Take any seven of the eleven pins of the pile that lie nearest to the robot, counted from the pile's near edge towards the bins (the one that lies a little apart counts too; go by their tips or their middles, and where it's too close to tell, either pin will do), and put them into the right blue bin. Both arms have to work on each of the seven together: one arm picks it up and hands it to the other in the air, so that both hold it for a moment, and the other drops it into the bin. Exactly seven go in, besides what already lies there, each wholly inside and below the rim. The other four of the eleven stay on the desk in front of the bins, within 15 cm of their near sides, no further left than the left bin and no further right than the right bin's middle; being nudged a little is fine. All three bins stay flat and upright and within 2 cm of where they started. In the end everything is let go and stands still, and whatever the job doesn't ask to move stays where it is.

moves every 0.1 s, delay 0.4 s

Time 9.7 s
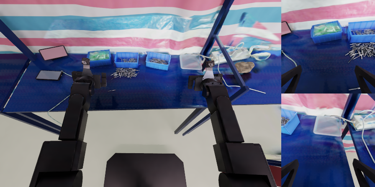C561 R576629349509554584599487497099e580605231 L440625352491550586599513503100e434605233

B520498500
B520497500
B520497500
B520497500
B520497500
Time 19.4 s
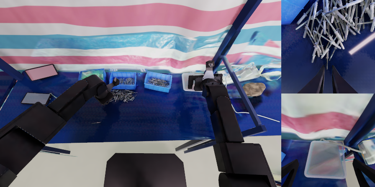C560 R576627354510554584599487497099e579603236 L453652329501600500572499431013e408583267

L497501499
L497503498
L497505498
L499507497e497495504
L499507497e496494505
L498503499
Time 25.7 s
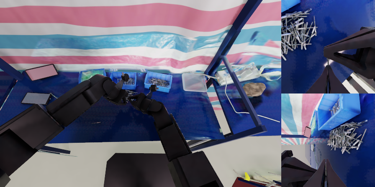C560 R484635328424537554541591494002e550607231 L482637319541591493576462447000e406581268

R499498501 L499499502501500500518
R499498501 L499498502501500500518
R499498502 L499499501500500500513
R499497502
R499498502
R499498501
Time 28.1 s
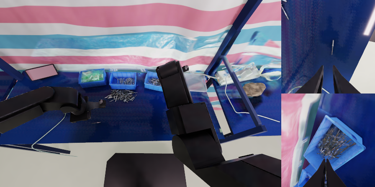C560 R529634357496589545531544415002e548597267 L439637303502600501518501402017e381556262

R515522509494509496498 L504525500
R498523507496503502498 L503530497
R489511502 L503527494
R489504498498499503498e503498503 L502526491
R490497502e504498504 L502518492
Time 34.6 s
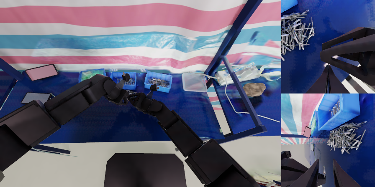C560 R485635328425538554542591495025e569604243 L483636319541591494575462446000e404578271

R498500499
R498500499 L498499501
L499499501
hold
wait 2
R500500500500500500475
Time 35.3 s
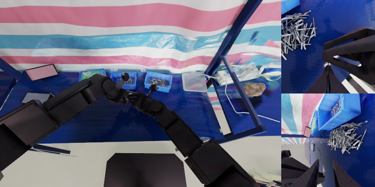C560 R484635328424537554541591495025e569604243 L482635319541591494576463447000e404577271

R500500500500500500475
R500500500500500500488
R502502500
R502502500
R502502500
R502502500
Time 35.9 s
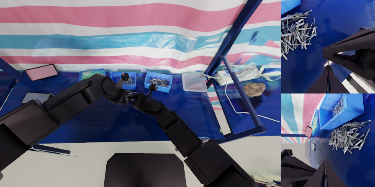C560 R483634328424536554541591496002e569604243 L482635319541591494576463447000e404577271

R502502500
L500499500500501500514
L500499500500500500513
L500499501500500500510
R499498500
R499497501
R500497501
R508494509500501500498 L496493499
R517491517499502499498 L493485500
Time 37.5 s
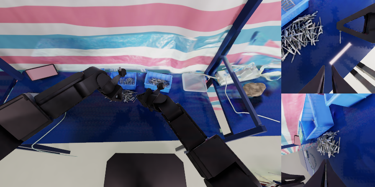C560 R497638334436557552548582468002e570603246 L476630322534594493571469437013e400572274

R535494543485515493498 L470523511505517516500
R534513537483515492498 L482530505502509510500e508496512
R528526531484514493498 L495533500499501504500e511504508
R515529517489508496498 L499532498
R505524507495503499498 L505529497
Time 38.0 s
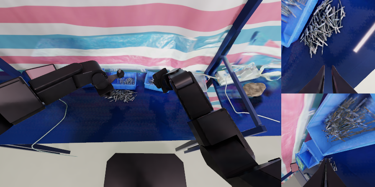C560 R517633350458578546546563437002e570598263 L461633329509600498553493415013e398562282

R500511504 L505527494
R498501503 L503526491
R496494505 L503519491
R496493506 L505512492
R496493506 L506508493
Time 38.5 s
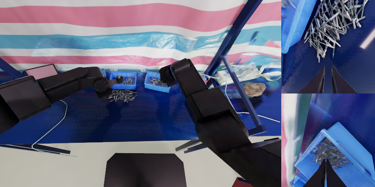C560 R530645360473590534538542417002e566591277 L455645333501600502547501412013e401562286

R495493506 L506508493
R495493506 L506508493
R496493506 L506508493
R496493506 L506508493
R497493506 L505506493
R497493506 L502504496
R496493506
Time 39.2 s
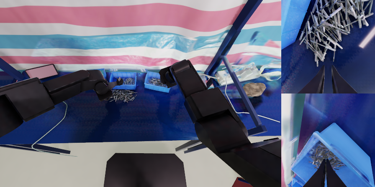C560 R530646359473591533538541417002e566591277 L454649333500600501548501412013e403563286

R496493506
R496493506
R497493506
R496493506
R497494506
R497494506
R498494505
R498494505
R498494505
R498494505
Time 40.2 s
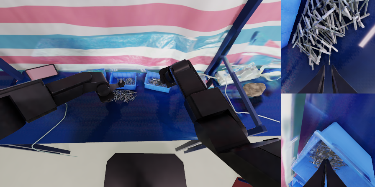C560 R529646359473590533537541417002e566591277 L456651331500600500547500412013e404564286

R498494505
R498494505
R498495505
R499496503
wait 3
R500500500501500500514 L501505500
R500500500501500500512 L503511500
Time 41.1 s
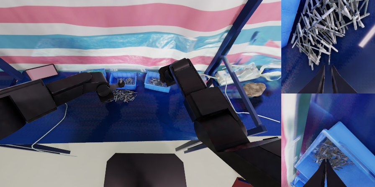C560 R529644361473590534537542417002e565591277 L456651331500600500547500412013e404564286

R500500500500500500509 L503510499
L501506498
R500497499 L499502500500500500487
R500492499 L499502500500500500487
R497484499502499500500 L497502500
R496479499503498501500 L497502501
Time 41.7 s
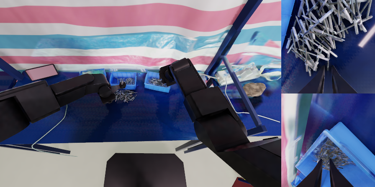C560 R529644361473590534537543418012e565591277 L457654331500600500547500412013e406566286

R491477495507495503513 L497502501
R489479490510493503513 L496502501
R485487480512491504507 L493499498
R483493474513489504500 L489496496
R476497468514488505500 L486496494
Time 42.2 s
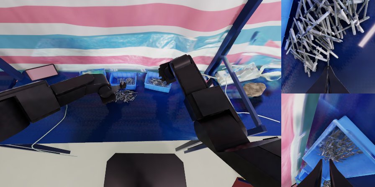C560 R526637361470588536537546419015e566592276 L458654331501600499546499411000e406566286

R470498467516487507500 L482496493
R468504464516486507500 L488485494499495497500
R470510462515486506500 L496474495497491493500
R471515461514487506500 L515463493497486487500
R471518461513487506500 L530456492496481484500
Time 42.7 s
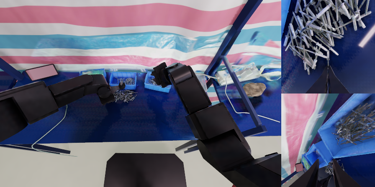C560 R515628355457575549544566439025e568597266 L456654330501600500546499411000e405566286

R474521463511487505500 L545462486496482482500
R479525466510489503500 L552469486496482482500
R485527470506492501500 L552477485496484483500
R486529469502494499500 L555480487497486484500
R491523476500497498500 L536491491498493489500
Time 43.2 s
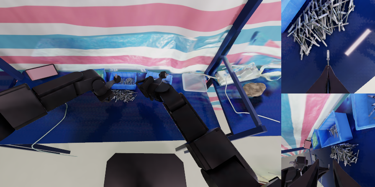C560 R493626340432545557542589481025e569603249 L461641325518598493566483427000e399565279

R493519481497499499500 L516502497500500495500
R498513488 L500503502
R498510490 L498501502
R498509491 L500498501
R498509491 L500498501
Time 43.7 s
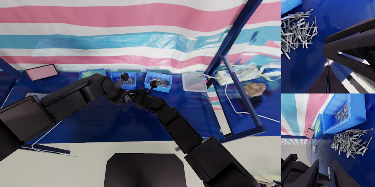C560 R485631331424536555540591496025e569604244 L481635319540591494576463446000e402573274

R498509491 L500498501
R498509491 L500498501
R498509491 L500498501
R499507493 L500498501
R499504496
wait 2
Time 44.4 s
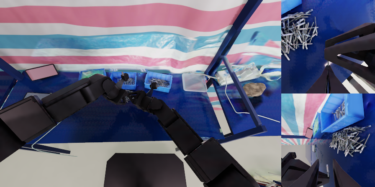C560 R484633329425536555541591495025e569604243 L481636319540591494576463447000e402574274

R500501499500500499475
R500501499500500499475
R500500499500500500489
R502502499
R501502499
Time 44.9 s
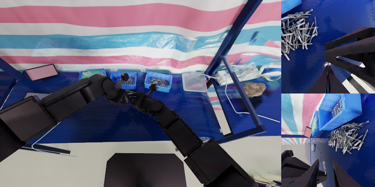C560 R484634328424537554541591494025e569604243 L481636319540591494576463447000e402574274

R502502500
R501502499
R501502499
R501502499 L499500501501500500514
R501502499 L499500501500500500511
R501502499 L499500500500500500508
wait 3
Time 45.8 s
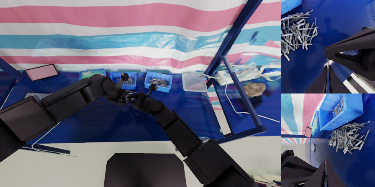C560 R484634328425537554541591495002e568604243 L481636320541591494576463447007e402574274

R510497508499501499498 L495493500
R519494517498502499498 L492484501
R529487529494510496498 L485486507500496507500
R540482538489518491498 L479491515501491513500
R538470542490520491498 L478496521502489517500
R533466543492520492498 L477500520501488520500
R528468541491520493498 L482509518500487520500
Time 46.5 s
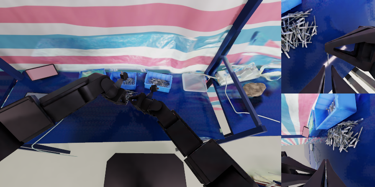C560 R487637328427544553544589486002e568604243 L479634319539592493578463449011e402573274

R530474539490520493498 L488517517500487519500e522494529
R534480539489520492498 L494527508499493512500e518497521
R535485538488520491498 L497530505500499505500
R534495536487520491498 L498530500
R532502533486520491498 L499531494497499501500
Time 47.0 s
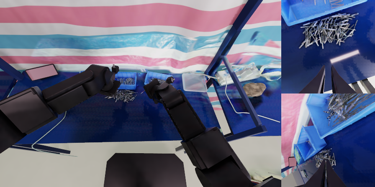C560 R508635342460572556547569445002e564603252 L466635329508600500595492471011e404570280

R529516527485520491498 L500527493497500501500
R524525524485519492498 L500522495
R512529512489511497498 L501514496
R502526505495503501498 L501509494
R503514502 L502506495
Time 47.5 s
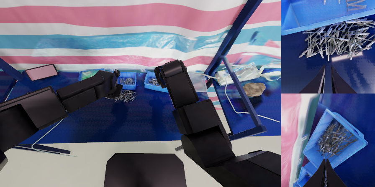C560 R525633354491588546534546418002e555597268 L465645332502600502597499474011e409571284

R502504501 L502505495e502498503
R501496504 L502505495e501498503
R501496505 L499503498
R501496505 L499499503
R501496505 L499498504
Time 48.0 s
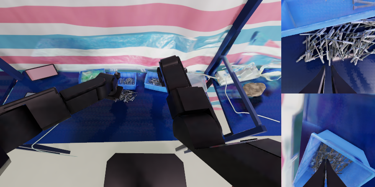C560 R532645360505594533522531408002e548592277 L465650332501600501597499475011e411573284

R501496504 L498499503
R501496504 L499499503
R501496504 L499499503
R501495505 L499499503
R501496504 L499499503
R501496504 L499499503
R501496503
R501496504
R501496504
R501496504
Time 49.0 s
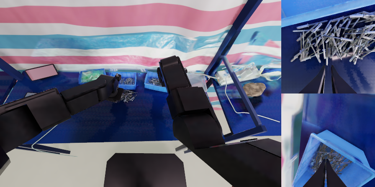C560 R532645360505594533522531408002e548592277 L465651330501600500597499474011e411573284

R501496504
R501496504
R501496504
R501497503
R501497503
R501497503
R501498503
R500497503
R500497503
R501497503
R501497503
R501497503500500500514 L500505499
R501498502500500500512 L500511499
R501497504501500500509 L499511498
R500497504 L499508496
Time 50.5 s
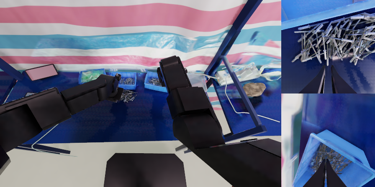C560 R532645360504594533522531408002e548592277 L465651330501600500597499474011e411573285

R499488502 L499505495499500500489
R498479501 L500505494499500500489
R495472504506497501513 L500504494
R491471503509493503513 L500504494
R488476494511489504507e524511485 L500504494
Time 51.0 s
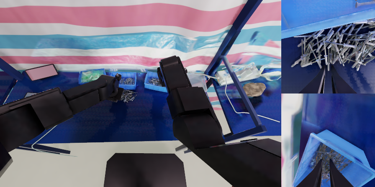C560 R532645359504595532522531407013e549592277 L465653332500600501597500474006e413573285

R490485486512487504500e531514478 L500504494
R489488482514485504500 L498502487
R477488480515484507500 L496501480
R469491477517482508500 L496501473
R466496472517480509500 L491501473
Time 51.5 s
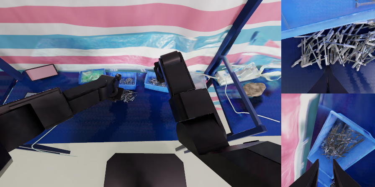C560 R525633359492591542529542414025e552594274 L465653332501600501597500474000e412573285

R469503469516480508500 L492493481499503497500
R470506468516480508500 L495485488500506493500
R469509468515479508500 L503471492501509488500
R469512467514479508500 L511461494501511484500
R473517469512482507500 L522462496502512482500
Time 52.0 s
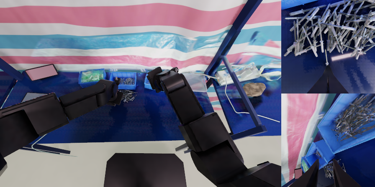C560 R509628350463571560543570443025e563601259 L465653325502600501597498474000e409574281

R477523470510483506500 L527465499503512482500
R481525472506488503500 L529473500502511484500
R486525476502493500500 L526478503502510486500
R489517480500496499500 L514492505502505492500
R492513485 L503503507e504506498
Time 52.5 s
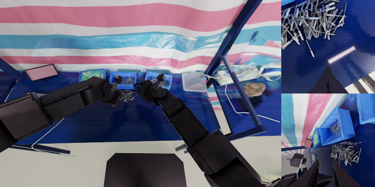C560 R492626339433544560543589483025e571603248 L471641320523597497588478458000e400570277

R495508491 L499506505e503506497
R497506493 L499504502
R497505495 L499502499
R497505495
R497505495
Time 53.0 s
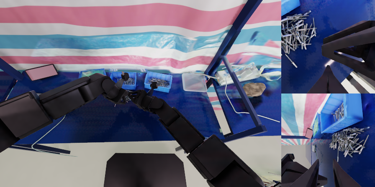C560 R485632330424536554540591495025e571603246 L482635320541591494575463445000e401570277

R497505495
R497505495
R498504495
R498502497
R498500499
hold
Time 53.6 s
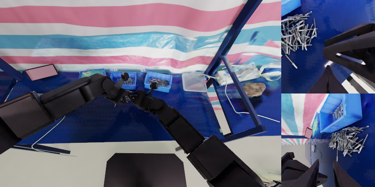C560 R485633330425537554541591495025e571603246 L482635320541591494575462446000e401571277

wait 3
R511495494 L500500500500500500514
R524491487 L500500500500500500514
R550488483 L490499502499494507512
R573490487 L481498505499488513500
R572493496502502498500 L480494505499486515500
R557493500 L478491506500484518500
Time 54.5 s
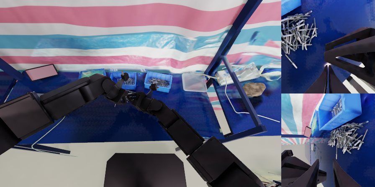C560 R484634328424538553541591494025e571604245 L481636320541591494575462446002e401571277

R528493501e515495489 L480496508500484519500
R511495501e503499493 L486501509500484518500
R504496501 L497514506501492509500
R501495501 L503525504e511503508
R501495501 L497528499e507503504
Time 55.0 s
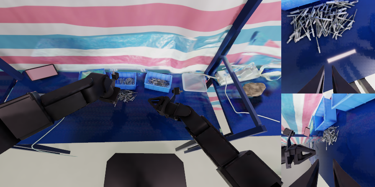C560 R510632321424538553542591494025e590600233 L467638322512599499596488473014e402571278

R501495501 L495526499498500503500
R501494501 L500519501
R501496501 L502518498
R501498501 L500512496
R502499501 L500505497
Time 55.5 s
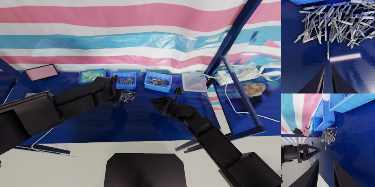C560 R512632321425539553542590494025e591599232 L465645324501600501598499482014e407572282

R502499501
L502501499
L502501499
L502501499
L502500499
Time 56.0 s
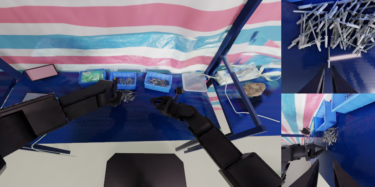C560 R512631321425538554542591494025e591599232 L464651325500600501599501483014e409574281

L502500499
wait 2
L501503500
L501505499
L500507499
L500507498
L500505497
L500503498
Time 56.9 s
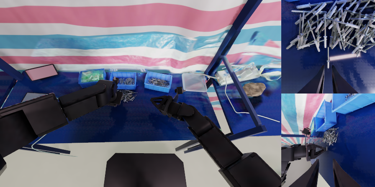C560 R512630321425538554542591494025e591599232 L465651325500600500599500483014e410574281

L500502498
L500502498
L500501498
L500502498
L500501498
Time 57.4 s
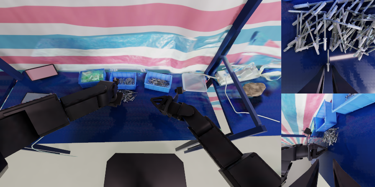C560 R512630321425538554542591495025e591599232 L465653325500600501599500483014e410575281

L500501498
L500501498
L500501498
L500501498
L500501498
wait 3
R496501501 L500501500
R491501503 L500502500
R488501504 L500502500500500500486
R486501505 L500502500500500500486
R482502510 L499502499
R480501515 L498502499
R477500517 L498502500
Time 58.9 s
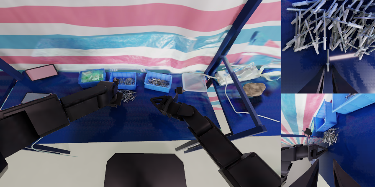C560 R512630321425538554542591494025e590600232 L465654324500600500599500483008e410575281

R476501515 L498502499
R477503514 L498500497
R477503514 L497497495
R476502512 L499489494500504496499
R476502511 L501482493501508492499
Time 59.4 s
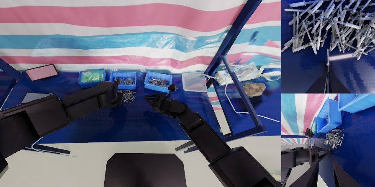C560 R504630326425537554541591494025e584601237 L465654324501600500598499483002e410575281

R475504506 L502469496502511488499
R475505503 L508460498503514485499
R475506497 L518459501504516483499
R476506494 L526462502504516482499
R481505493 L527469507505514485499
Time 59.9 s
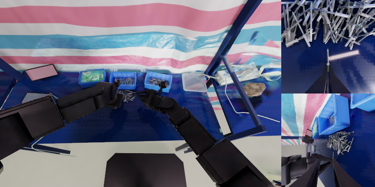C560 R494631330425537554541591494025e577603242 L467650321509600498596491475002e407574279

R486505492 L525473509505512486499
R492504495 L514488509503506492499e502502501
R495505496 L501503510503501499499e504505499
R495505496 L500506507
R495505496 L499505501
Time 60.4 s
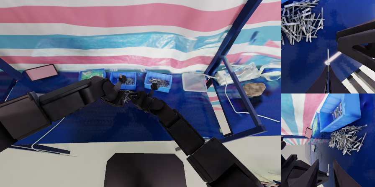C560 R486633329425537554541591495025e571604244 L478638317534594493581467452002e400569277

R495505496
R495505496 L499499502
R496505496 L499499502
R497504497
R499503498
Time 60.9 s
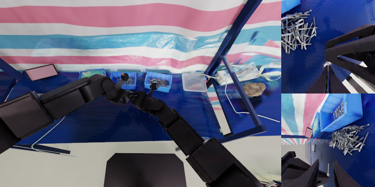C560 R485633329425537555541591495025e570604244 L482636319541591494576462447002e401570277

R499502498
R499502498
R499501499
R499501499
R499501499
